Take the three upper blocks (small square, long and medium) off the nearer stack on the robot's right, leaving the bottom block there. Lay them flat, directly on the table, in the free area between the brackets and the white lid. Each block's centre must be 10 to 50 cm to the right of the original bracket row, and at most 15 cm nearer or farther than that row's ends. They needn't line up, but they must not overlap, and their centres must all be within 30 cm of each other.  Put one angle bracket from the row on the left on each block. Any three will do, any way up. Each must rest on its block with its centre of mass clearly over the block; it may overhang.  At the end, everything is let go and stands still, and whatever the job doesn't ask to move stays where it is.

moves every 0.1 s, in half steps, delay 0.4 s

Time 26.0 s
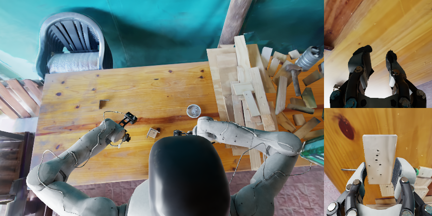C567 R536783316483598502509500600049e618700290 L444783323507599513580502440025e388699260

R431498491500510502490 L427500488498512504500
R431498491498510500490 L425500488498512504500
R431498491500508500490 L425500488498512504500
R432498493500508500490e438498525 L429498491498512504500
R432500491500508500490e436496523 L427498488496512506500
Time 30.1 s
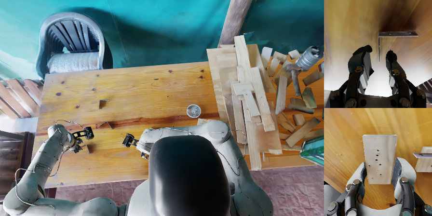C567 R472792308484598506540501592049e558707305 L376791311500600502545502411025e380690242

R498504498 L500504500e502492506
Le500492506
hold
hold
hold
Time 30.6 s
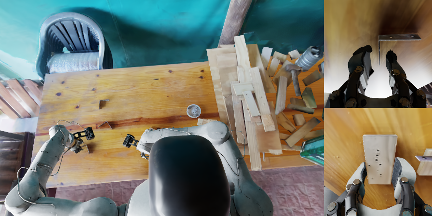C567 R472794308484598506540501592049e557708305 L376793311500600501545501411025e380691243

hold
hold
hold
R500500500500500500518 L502500500500498500475
R500500500500502500518 L500500500500498500475
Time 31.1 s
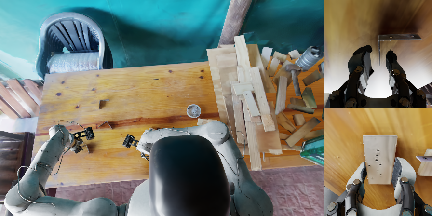C567 R472794308484598506539501592049e557708304 L376793311500600501545501411025e380690244

R500500500500502500516 L500500500500500500487
hold
hold
hold
hold
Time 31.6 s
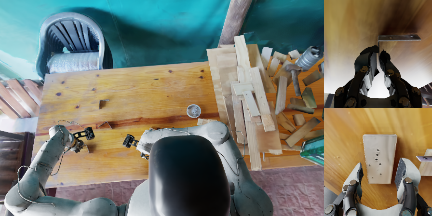C567 R472794308484598506540501592064e557708304 L376793311500600501546501411002e380690244

R502472500 L504474498
R504444500 L508448499
R523438508502498502500 L524448502502498500499
R543448513502496500500 L544460501502496500499
R563468513500494498500 L558476496500492500499
R565480513500490500500 L560486497500488500499
R571492513500490500500 L562494497500486500499
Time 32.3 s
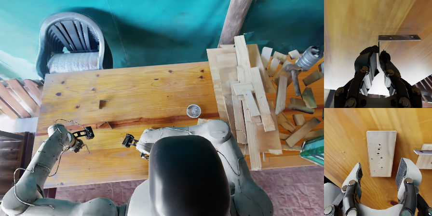C567 R473788307483598506539501592066e559706306 L378788310500600501546501411002e379688242

R573498514502492500500 L565498495500486500499
R573500514502492500500 L567500495500486500499
R573500514500490500500 L567502493500488500499
R573500514500490498500 L567502493500488500499
R573500514500492498500 L567502493500486500499
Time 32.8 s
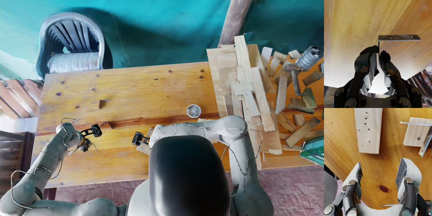C567 R487782310483598505532501595066e574700308 L392783310499600501556501417002e379686241

R571500513500492500500 L567502493500486498499
R573500514502492500500 L567502491498488498499
R573498512502492500500 L567502491498488500499
R573498512500490498500e566500471 L569502493500486500499
R573500514500492498500e563502467 L569502493500486498499
